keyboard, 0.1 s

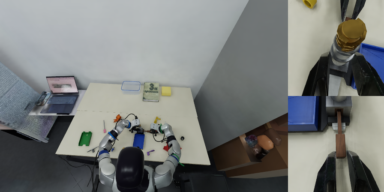R 37 994 391, -71 70 10, 14 0 99, 11. L -56 947 401, 70 71 8, 12 0 -99, 24. Camera 1021, -2 79 62, 100 2 0

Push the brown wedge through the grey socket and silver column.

R> a5 f1 w1 x11 L> x24
